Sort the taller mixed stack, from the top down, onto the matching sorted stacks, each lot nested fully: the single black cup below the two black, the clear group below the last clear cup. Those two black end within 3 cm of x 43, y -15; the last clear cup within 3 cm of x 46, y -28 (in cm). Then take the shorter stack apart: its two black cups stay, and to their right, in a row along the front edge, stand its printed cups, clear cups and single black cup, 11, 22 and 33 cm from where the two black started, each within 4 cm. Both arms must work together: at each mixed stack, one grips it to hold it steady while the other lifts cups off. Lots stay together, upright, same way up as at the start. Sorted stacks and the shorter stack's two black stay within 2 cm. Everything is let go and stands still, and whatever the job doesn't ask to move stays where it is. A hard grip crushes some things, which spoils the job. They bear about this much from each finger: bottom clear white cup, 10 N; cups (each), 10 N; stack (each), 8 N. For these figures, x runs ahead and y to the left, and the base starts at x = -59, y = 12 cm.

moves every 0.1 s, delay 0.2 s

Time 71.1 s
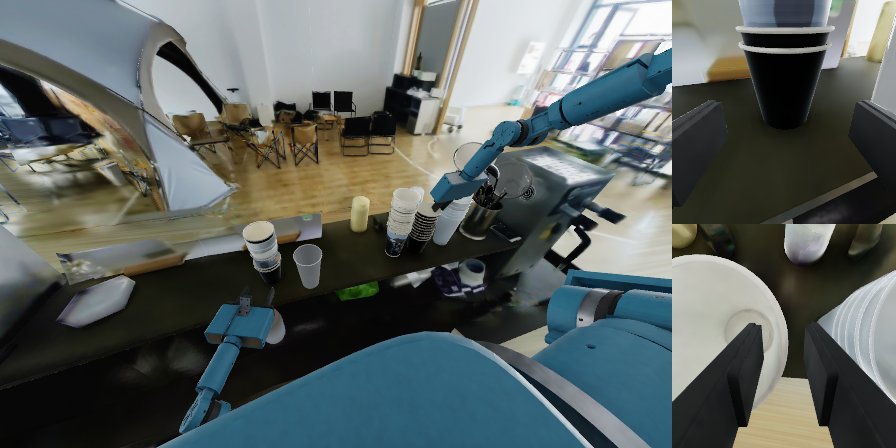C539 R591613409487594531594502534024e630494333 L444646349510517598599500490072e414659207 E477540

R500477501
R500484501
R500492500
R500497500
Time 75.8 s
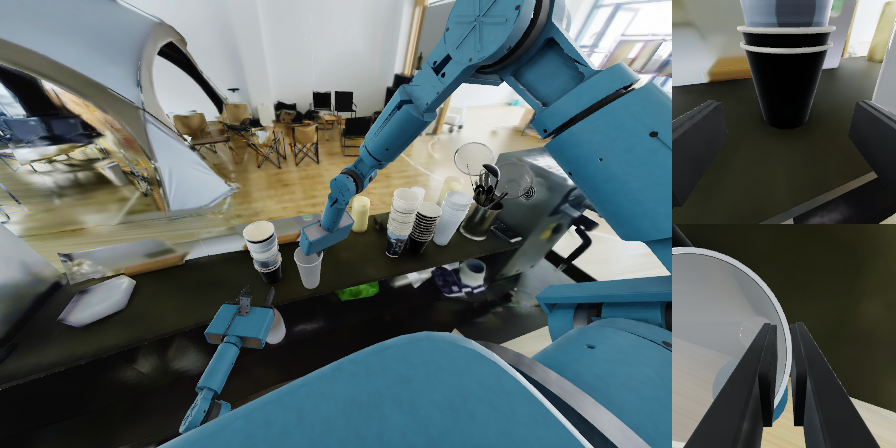C539 R488630371479594527582502557007e543496331 L444646349510517598599500490072e414659207 E477540

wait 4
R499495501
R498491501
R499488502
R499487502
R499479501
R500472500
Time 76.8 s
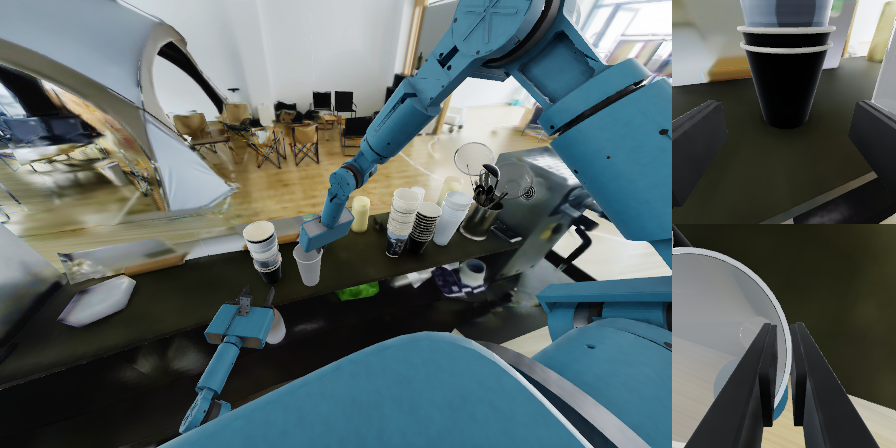C539 R488627372479594527583502556007e545494330 L444646349510517598599500490072e414659207 E477540

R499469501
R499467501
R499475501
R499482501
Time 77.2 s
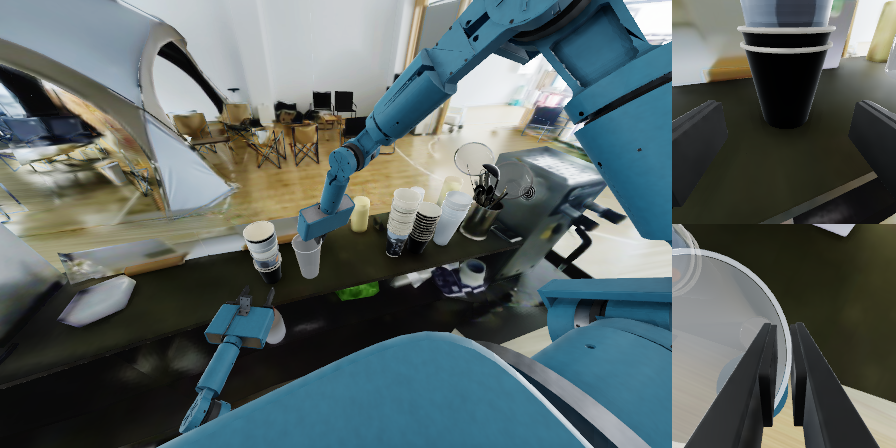C539 R488615372479594527583502556007e549488326 L444646349510517598599500490072e414659207 E477540

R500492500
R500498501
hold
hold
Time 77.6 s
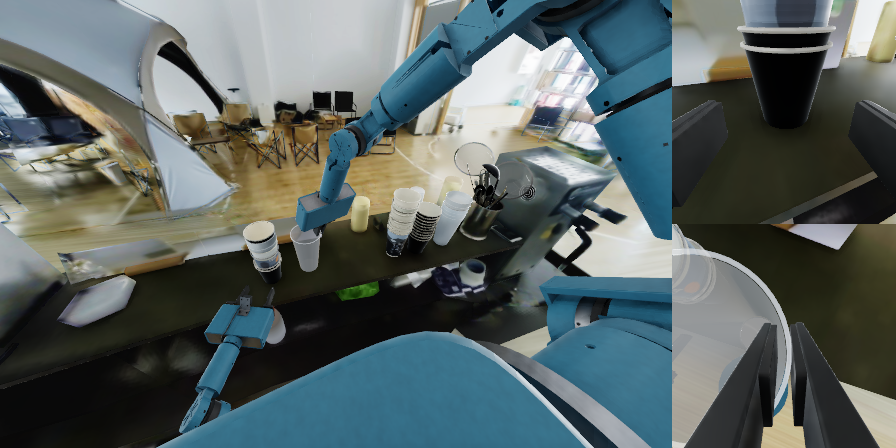C539 R488609372479594528583502556007e552485324 L444646349510517598599500490072e414659207 E477540

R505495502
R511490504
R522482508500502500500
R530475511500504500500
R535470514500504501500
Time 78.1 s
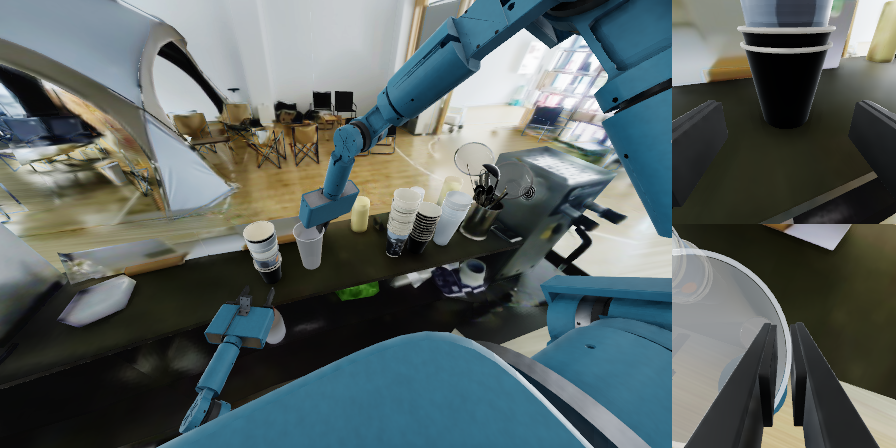C539 R491606373479594527583502556007e556483324 L444646349510517598599500490072e414659207 E477540

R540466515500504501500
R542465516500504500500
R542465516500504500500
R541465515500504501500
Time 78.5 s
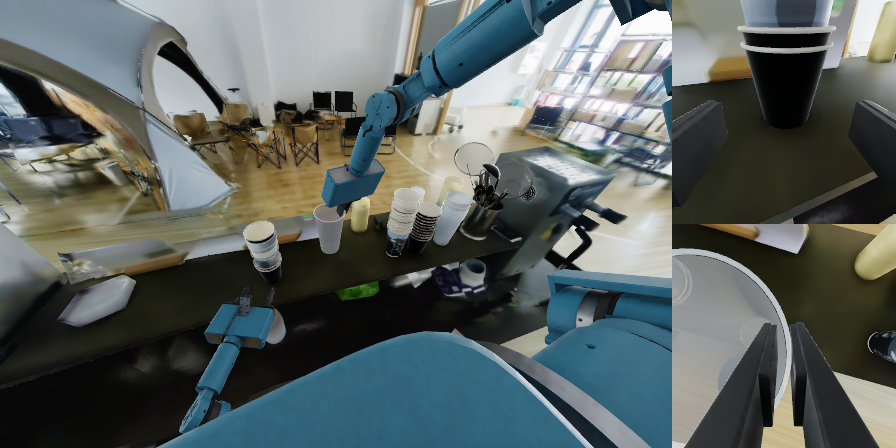C539 R507593379481594528586502551007e571477321 L444646349510517598599500490072e414659207 E477540

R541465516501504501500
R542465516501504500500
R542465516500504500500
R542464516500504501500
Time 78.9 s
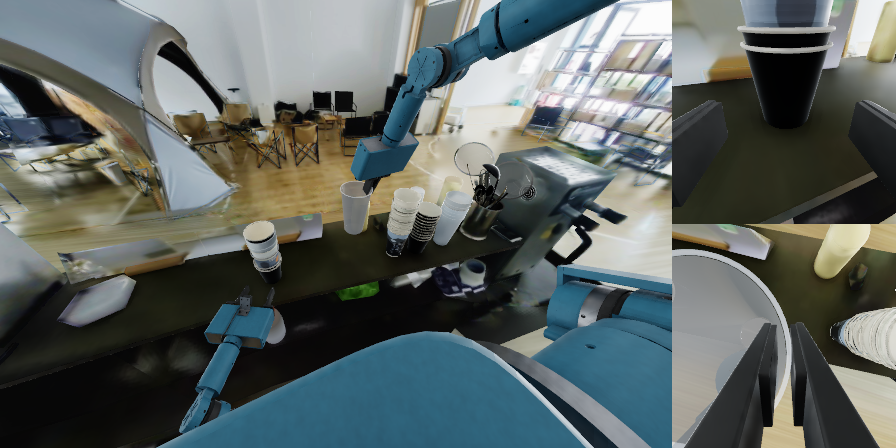C539 R526579385483594529589502546007e588473317 L444646349510517598599500490072e414659207 E477540

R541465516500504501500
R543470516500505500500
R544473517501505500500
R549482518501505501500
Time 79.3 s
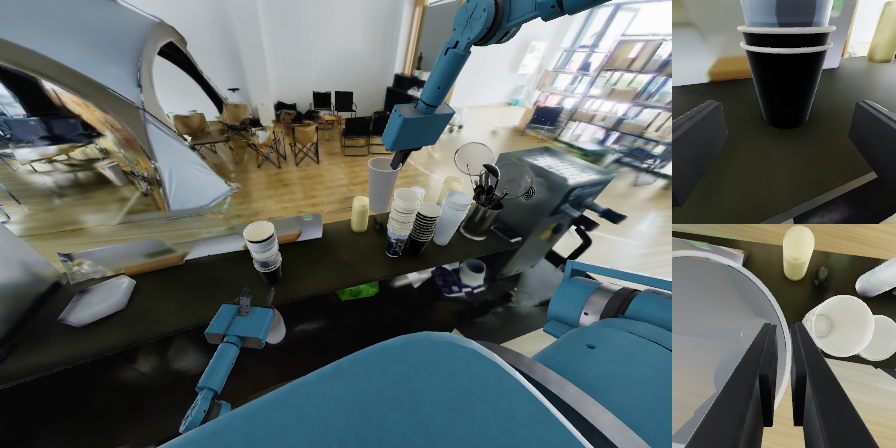C539 R544564392484594530591502541007e602472313 L444646349510517598599500490072e414659207 E477540

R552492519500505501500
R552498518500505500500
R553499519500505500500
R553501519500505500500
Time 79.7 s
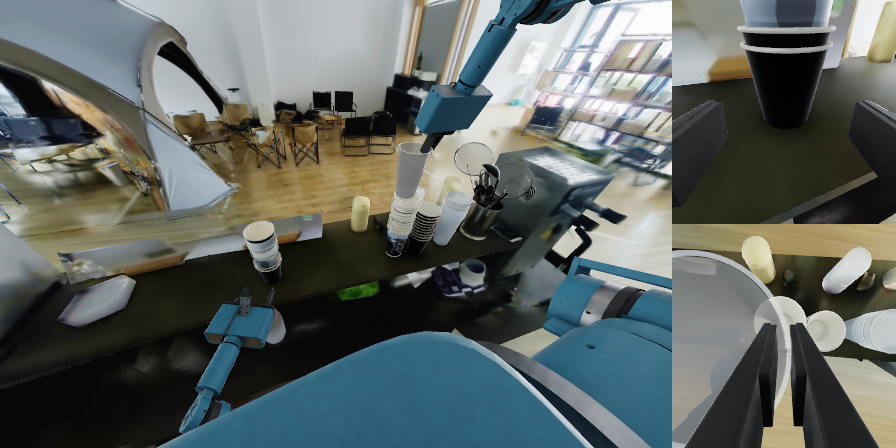C539 R565558400487594531594502534007e613474312 L444646349510517598599500490072e414659207 E477540

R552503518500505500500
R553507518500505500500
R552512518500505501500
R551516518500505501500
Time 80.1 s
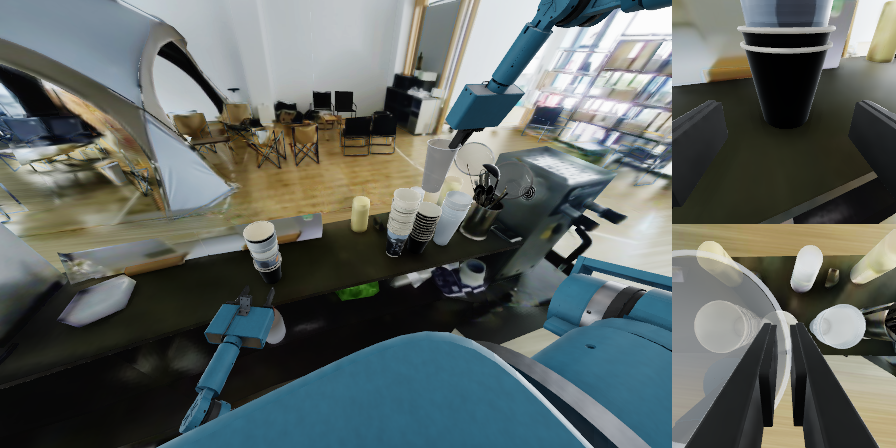C539 R588559408489594532596502527007e624478314 L444646349510517598599500490072e414659207 E477540

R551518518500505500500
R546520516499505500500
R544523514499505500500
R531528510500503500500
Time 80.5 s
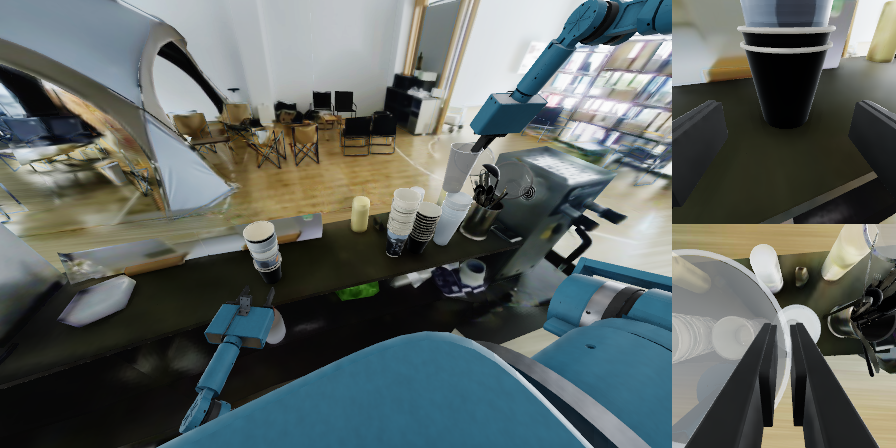C539 R610565415491594533598502521007e634485317 L444646349510517598599500490072e414659207 E477540

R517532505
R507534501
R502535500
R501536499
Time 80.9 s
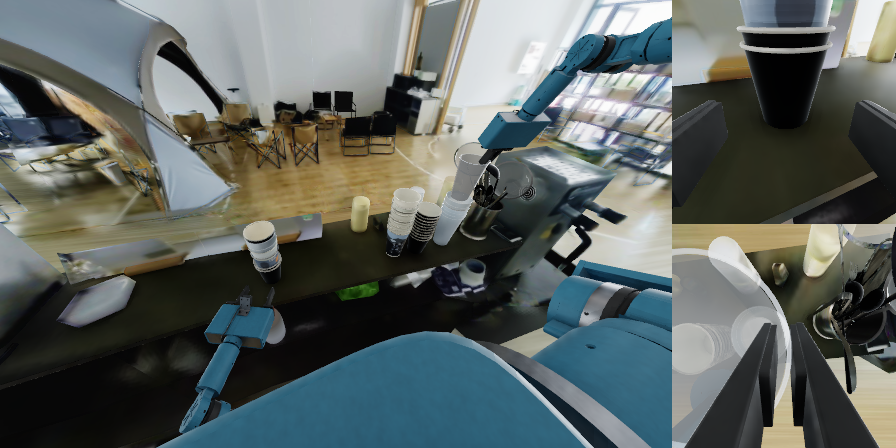C539 R621577419492594534599502517007e640491321 L444646349510517598599500490072e414659207 E477540

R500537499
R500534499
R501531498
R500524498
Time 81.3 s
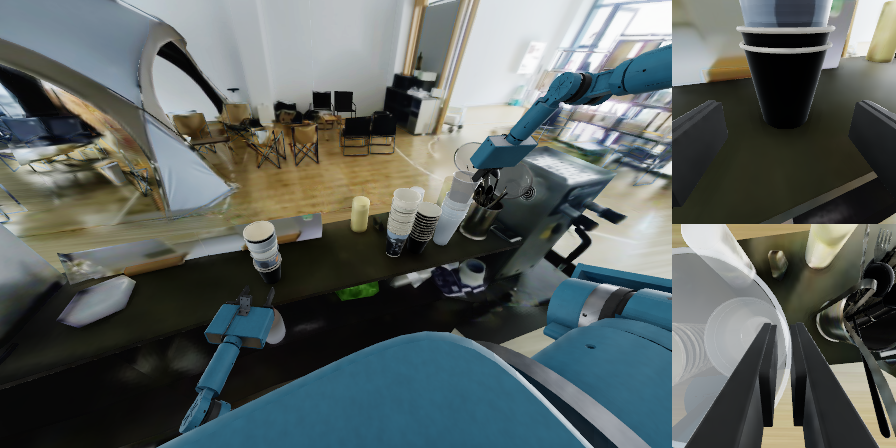C539 R621592420492594534598502517007e642495324 L444646349510517598599500490072e414659207 E477540

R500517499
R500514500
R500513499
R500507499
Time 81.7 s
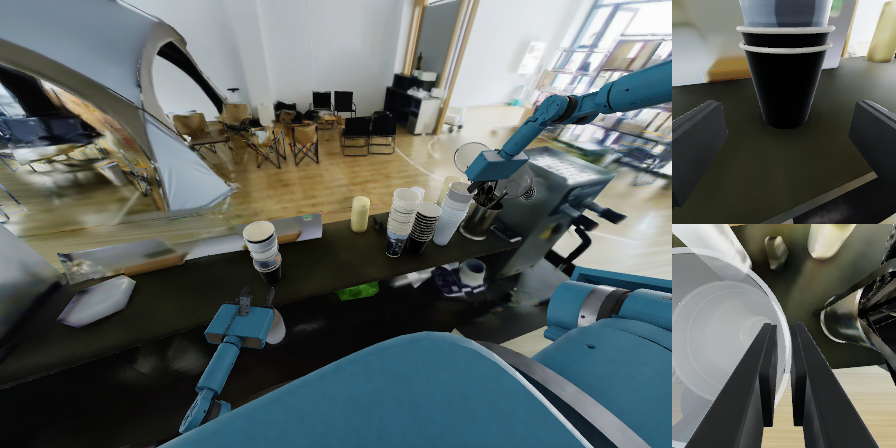C539 R621602419492594533598502517007e643498327 L444646349510517598599500490072e414659207 E477540

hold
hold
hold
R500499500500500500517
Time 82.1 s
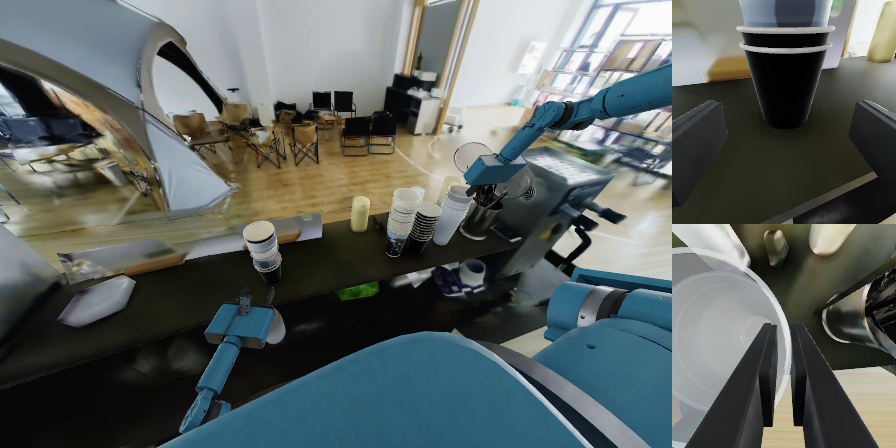C539 R621605419492594533598502517007e643499328 L444646349510517598599500490072e414659207 E477540

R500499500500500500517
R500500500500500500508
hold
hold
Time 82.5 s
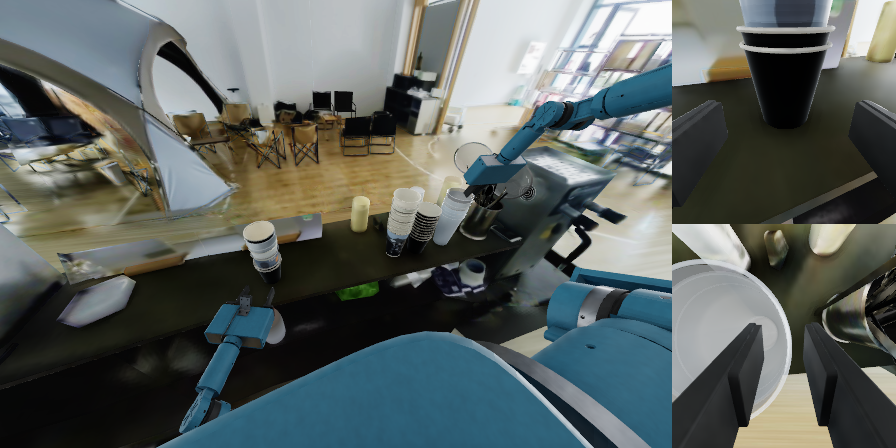C539 R621605419492594533598502517023e643499328 L444646349510517598599500490072e414659207 E477540

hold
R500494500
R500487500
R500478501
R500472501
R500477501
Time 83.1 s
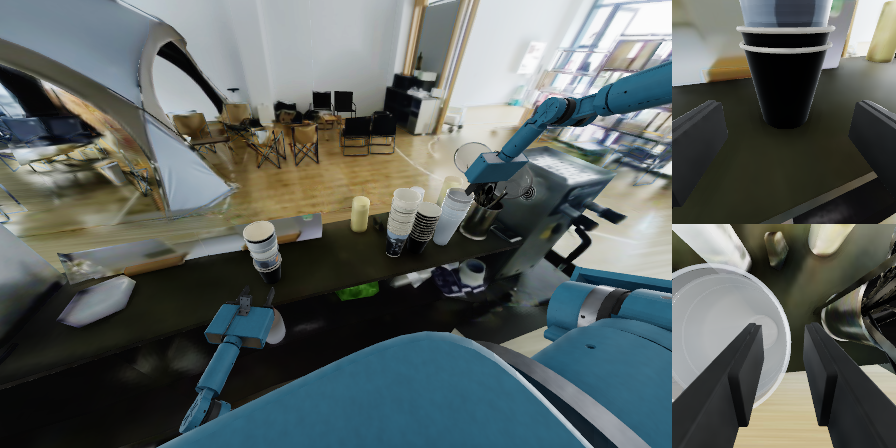C539 R622601419493594533598502517023e643498327 L444646349510517598599500490072e414659207 E477540

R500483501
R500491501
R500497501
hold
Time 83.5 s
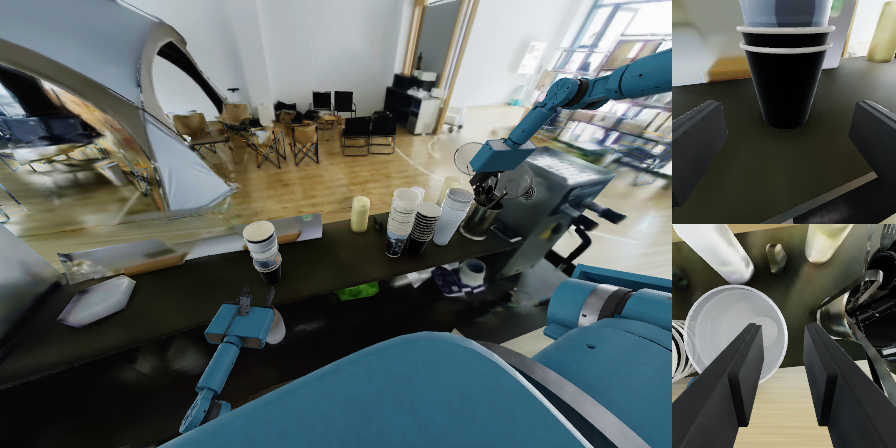C539 R622593419493594533599502517023e642495324 L444646349510517598599500490072e414659207 E477540

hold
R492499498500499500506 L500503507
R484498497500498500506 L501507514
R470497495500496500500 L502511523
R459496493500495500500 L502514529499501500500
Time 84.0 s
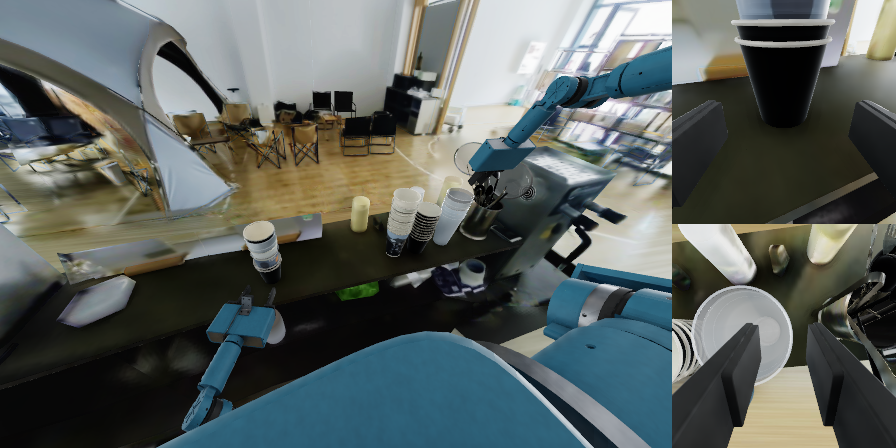C539 R620592418493594533598501518028e641494324 L445648350510517598599500489072e414658208 E477540

R448494490500493500500 L501511528e498496525
R441493489500492500500 L502507525
R439494489500491500500 L503506523
R437494489500491500500 L502506523
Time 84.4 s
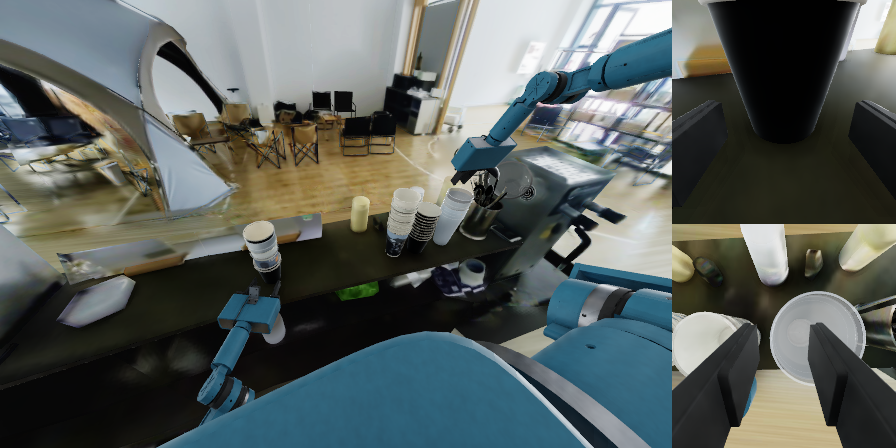C539 R601590415489594532596502527029e633490325 L446653361511518598599500489072e415657217 E477540

R437495488500492500500 L501505520e497495519
R437496488500491499500 L501504518e494495518
R438498488500491499500 L500501510501500500492
R436500488500491500500 L500499503501500500492
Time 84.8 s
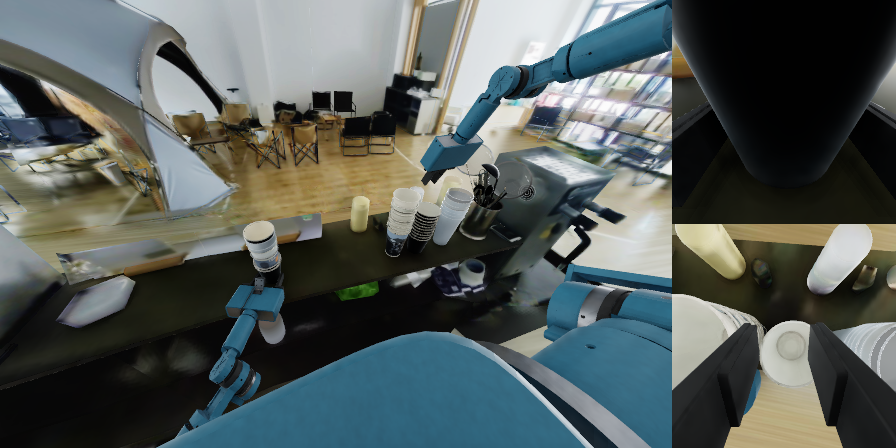C539 R574588410485594531592502539029e620484327 L446656370511518598599500489072e417655224 E477540

R437500488500491500500 Le489499504
R437501488499491500500 Le485499505
R438501488499491500500
R437501488500491500500
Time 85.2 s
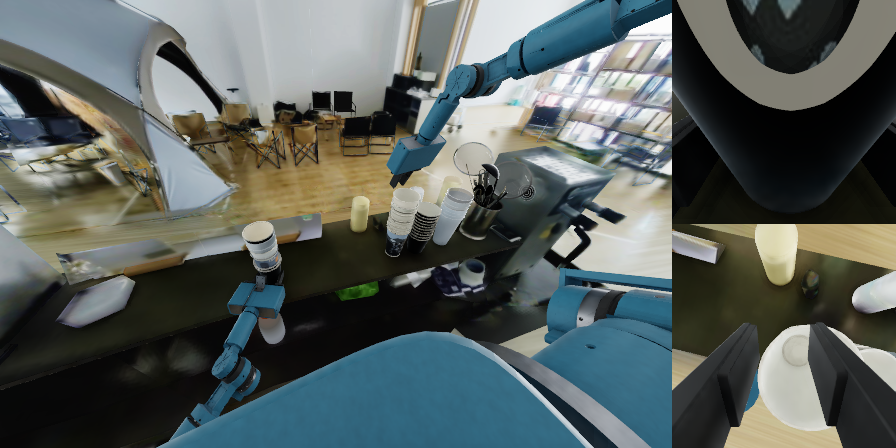C539 R546587405481594528586502551029e604482331 L446655372511517598599500489067e415655227 E477540

R436501488500491500500 L500500500500500500507
R437501487500491499500 Le485499506
R438501487500492499500 Le484498506
R437500488500492500500
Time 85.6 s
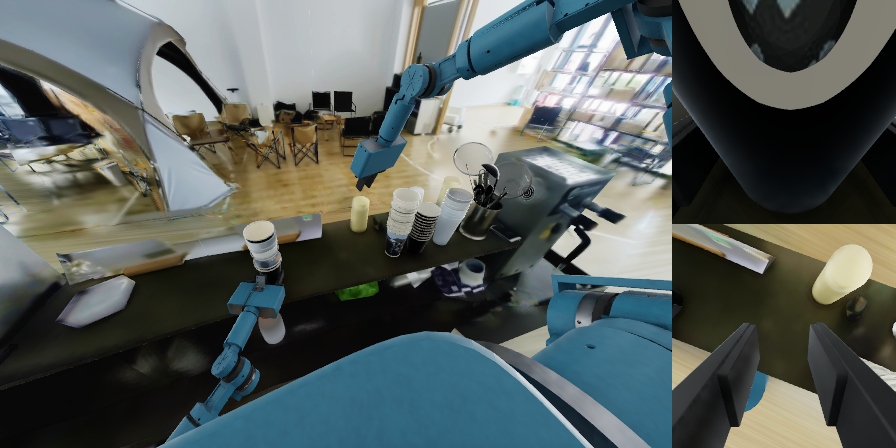C539 R519587400477594525579502562029e586483334 L446655372511517598599500489067e413655227 E477540

R437501488500491500500
R437501488500491500500
R436501487500491500500
R437501488500491500500 Le489498505
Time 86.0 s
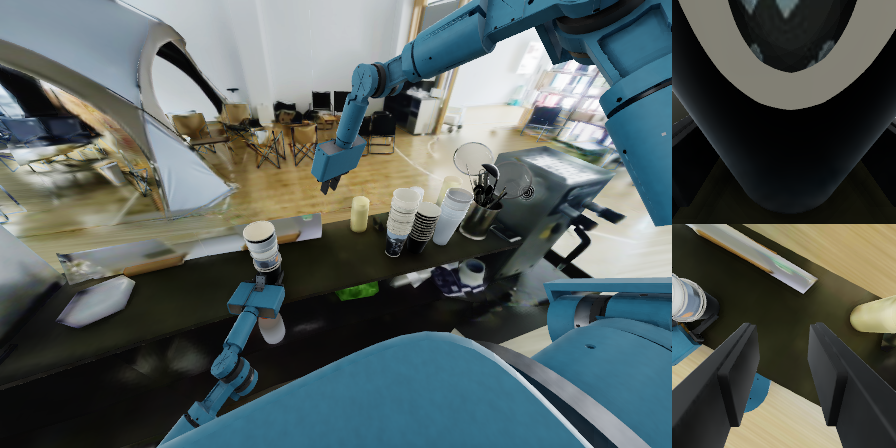C539 R492587395474594522571502571029e568487336 L446655372511517598599500489067e410654228 E477540

R443503488500491500500 Le489498505
R448503488500491500500
R460511485500495500500
R470518482
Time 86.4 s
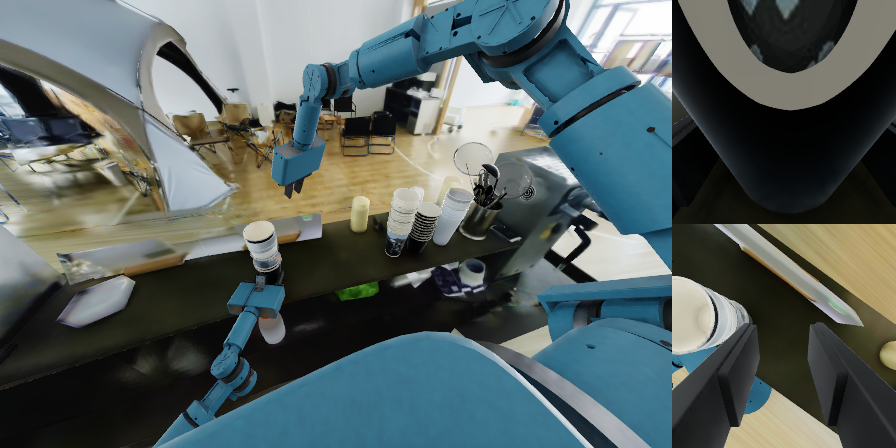C539 R466587390472594519560502580029e550495336 L446655372511517598599500489067e408654229 E477540

R482517484
R490514488
R496508494
R500502498
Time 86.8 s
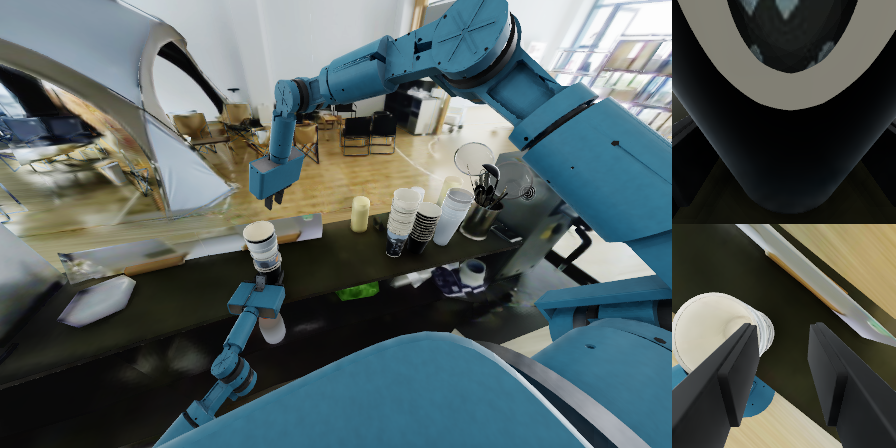C539 R455593383471594518558502582029e541500335 L446655372511517598599500489067e408654229 E477540

hold
hold
hold
hold
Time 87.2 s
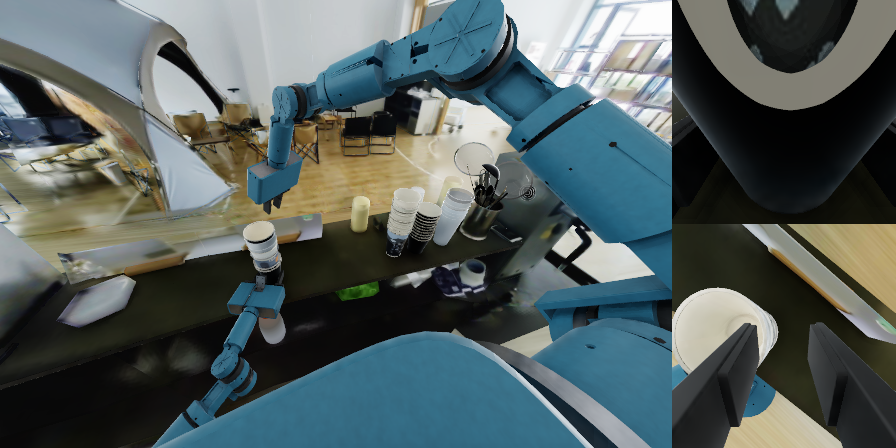C539 R454595382471594518557502582029e540501334 L446655372511517598599500489067e407654230 E477540

R498506498
R496513496
R495520493
R494523491
R496521493
R498516496
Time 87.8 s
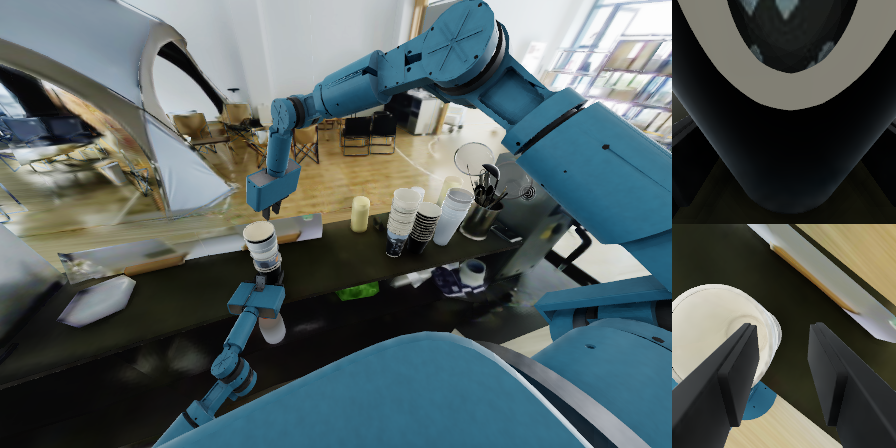C539 R452601380471594518558503582029e538502335 L446655372511517598599500489067e407654230 E477540

R499509497500500500477
R500502499500500500477
R500500500500500500489
hold
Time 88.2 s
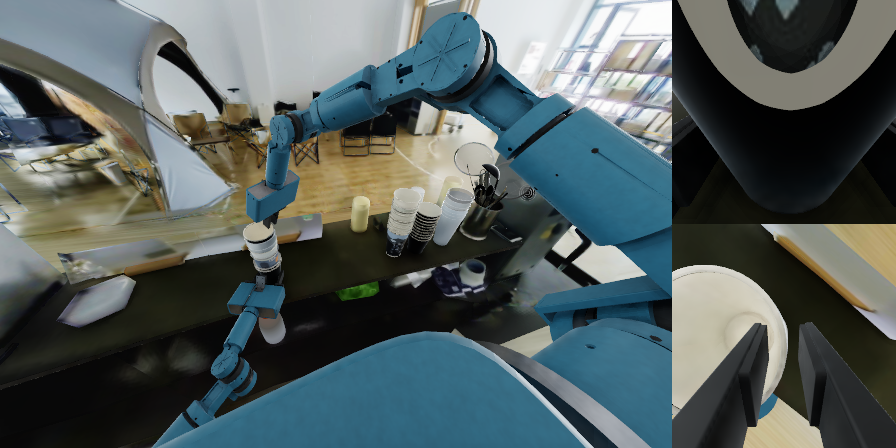C539 R451607379471594518558503581012e536505335 L446655372511517598599500489067e407654230 E477540

hold
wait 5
R499495501
R498490501
R498486501
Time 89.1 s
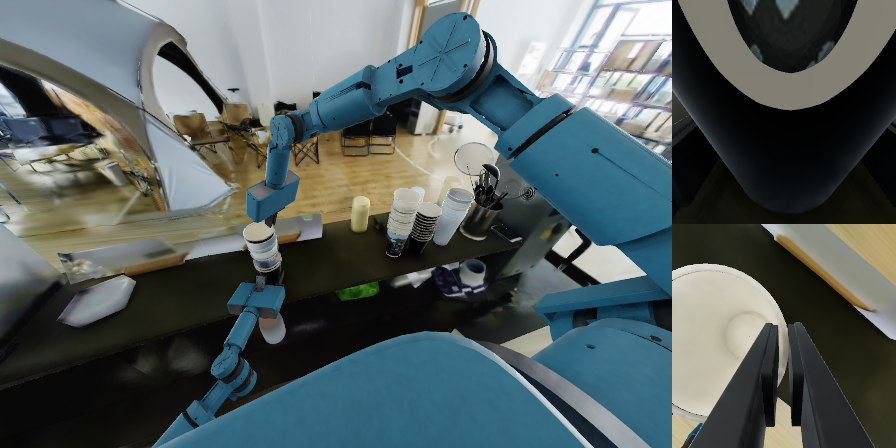C539 R451606379471594518558503581005e536504335 L446655372511517598599500489067e407654230 E477540

R498485501
R499475501
R500466500
R499463500
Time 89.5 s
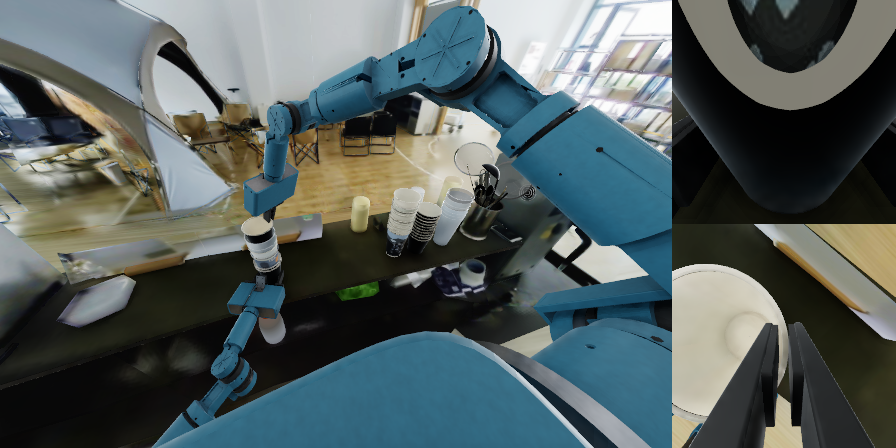C539 R451601379471594518558503581005e537503334 L446655372511517598599500489067e407654230 E477540

R499461500
R499470501
R499480501
R500490500
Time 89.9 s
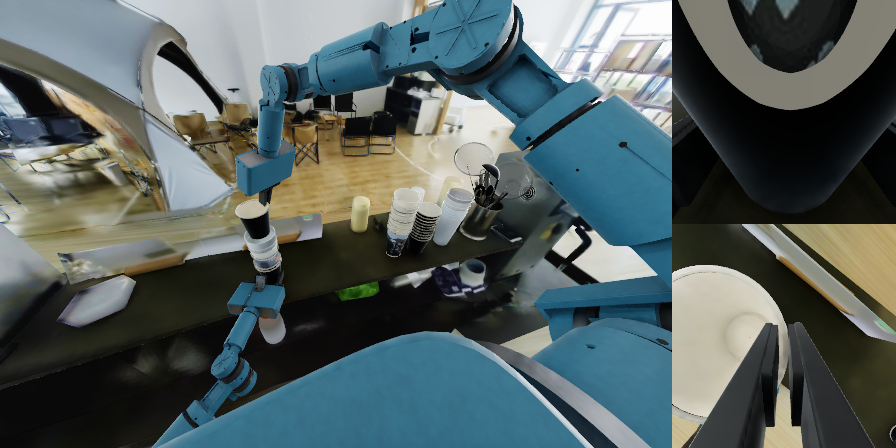C539 R451585379471594518558503581005e538499331 L446655372511517598599500489067e407654230 E477540

R500497500e504499503
Re503500504
hold
hold
